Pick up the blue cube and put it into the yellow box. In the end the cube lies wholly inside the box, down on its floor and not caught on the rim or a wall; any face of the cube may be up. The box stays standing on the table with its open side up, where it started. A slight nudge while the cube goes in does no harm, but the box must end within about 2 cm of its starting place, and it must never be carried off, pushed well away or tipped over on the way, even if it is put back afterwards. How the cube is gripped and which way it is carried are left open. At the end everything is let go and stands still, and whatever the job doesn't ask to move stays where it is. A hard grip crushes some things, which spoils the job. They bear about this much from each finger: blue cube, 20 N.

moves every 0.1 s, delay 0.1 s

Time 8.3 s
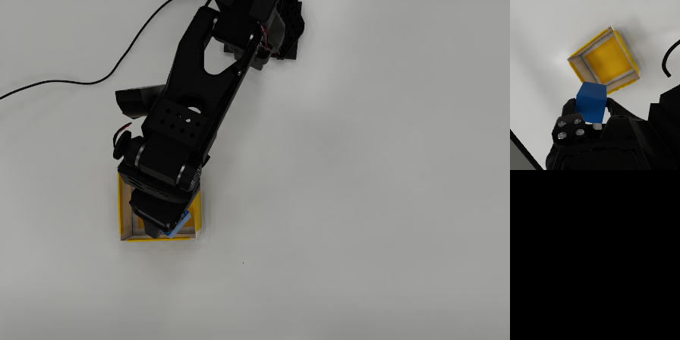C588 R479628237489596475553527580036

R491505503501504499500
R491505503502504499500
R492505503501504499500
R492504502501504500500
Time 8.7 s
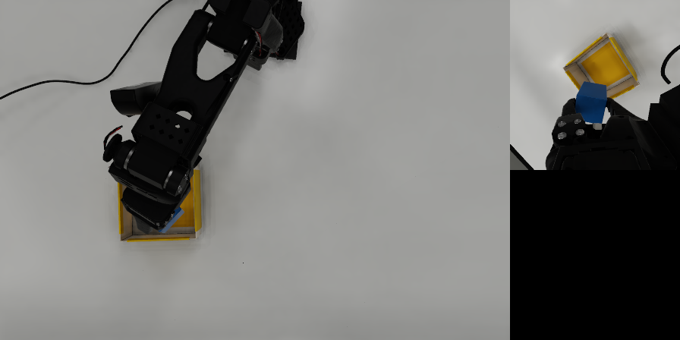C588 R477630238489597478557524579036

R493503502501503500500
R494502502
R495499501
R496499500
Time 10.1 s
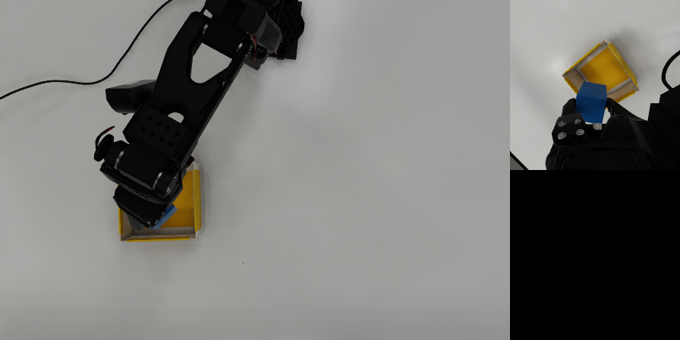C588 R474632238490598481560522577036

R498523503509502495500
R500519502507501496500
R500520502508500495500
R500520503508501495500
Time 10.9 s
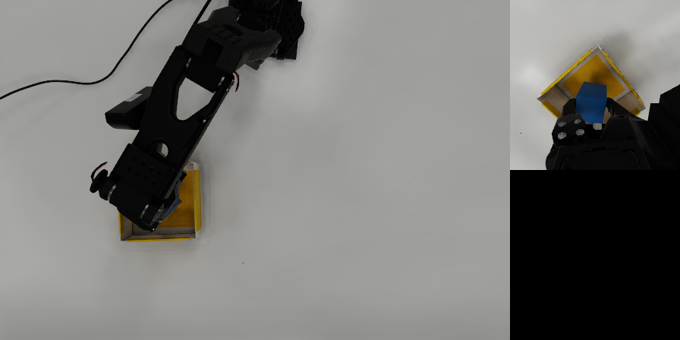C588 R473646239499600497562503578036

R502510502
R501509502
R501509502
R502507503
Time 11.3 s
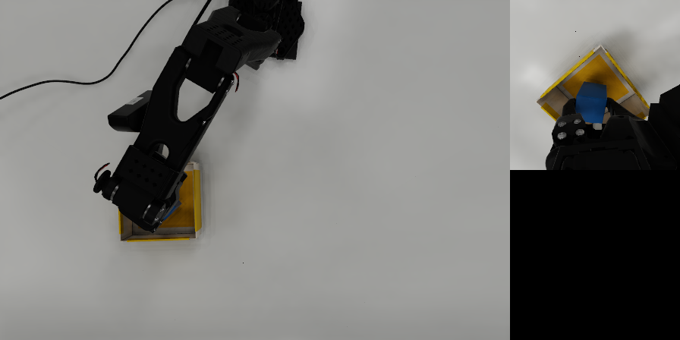C588 R473649239499600497562503578036

R502505503
R501503502
R501502502
R501502502
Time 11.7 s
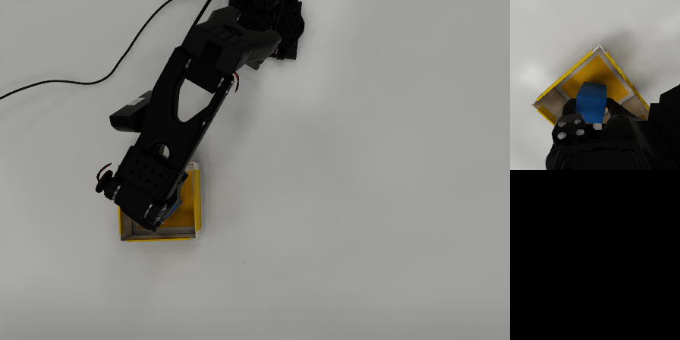C588 R473649239499600497562502578036

R501502502
hold
hold
R501499501501500500514
R502498501500500500509
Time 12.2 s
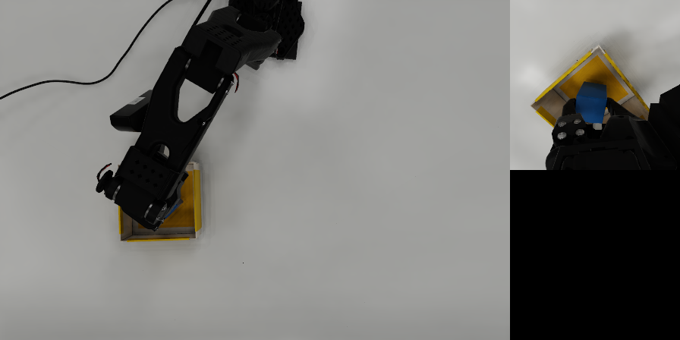C588 R474650239500600498562502578038

R503486502500500500505
R503476503
R504469504494499504500
R505467504487499508500
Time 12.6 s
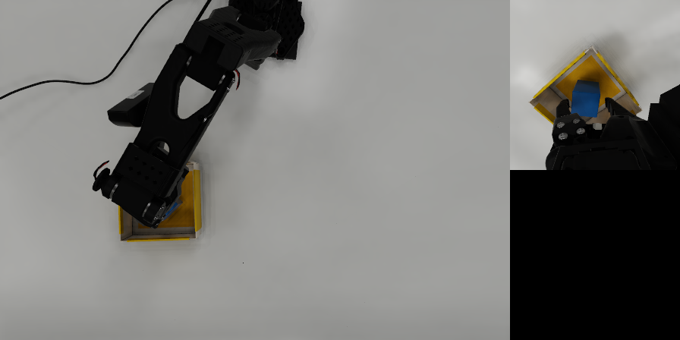C588 R474642241498600496562504578045

R508475508487499508500
R507480507485499509500
R508481509485499509500
R508481509486499508500
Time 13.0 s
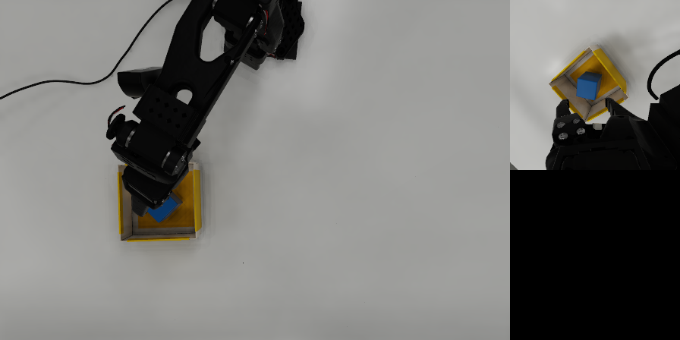C588 R476633244486596475560528575045

R509480510487499508500
R510480512488499507500
R507489507493499504500
R504497501
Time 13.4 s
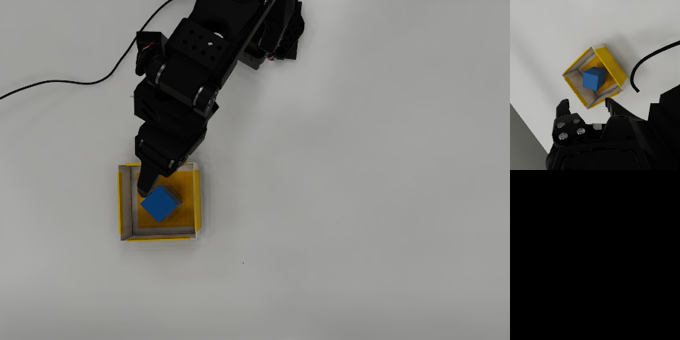C588 R479626249477589461557545569045

R502499499
R502498499
R502499499
R502499499
R502499499
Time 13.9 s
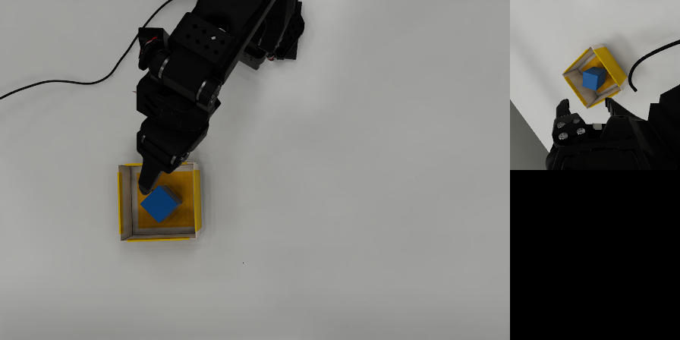C588 R479626249477589461557545569045

hold
hold
hold
hold
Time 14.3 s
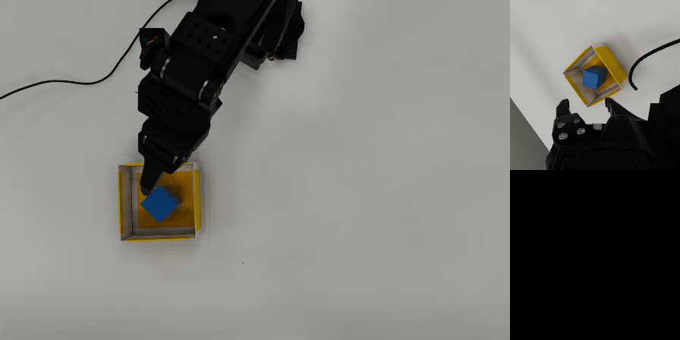C588 R479626248478589460556545569045

hold
hold
hold
hold
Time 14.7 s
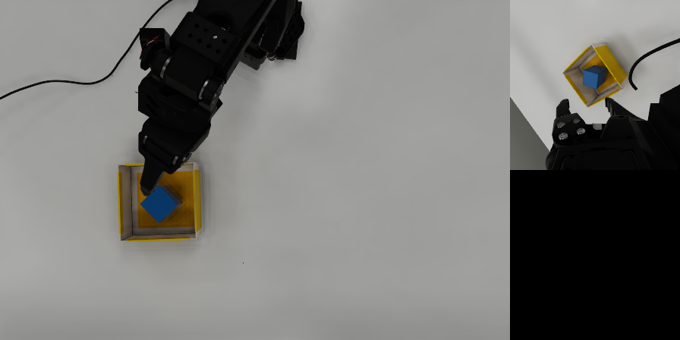C588 R479626248478589460556545569045

hold
hold
hold
hold
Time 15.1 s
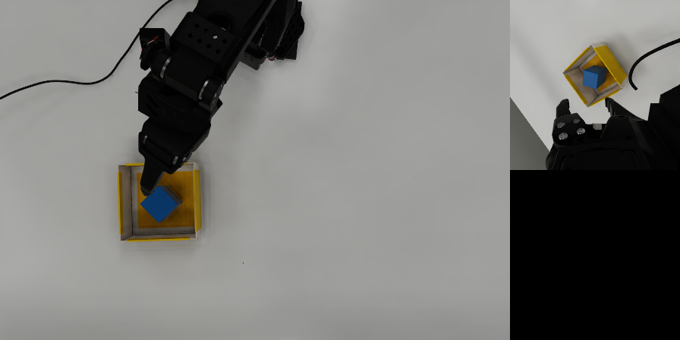C588 R479626248478589460556545569045

hold
hold
hold
hold
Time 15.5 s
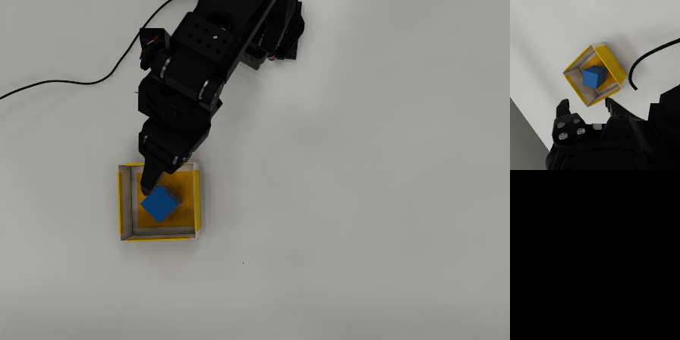C588 R479626248478589460556545569045

done
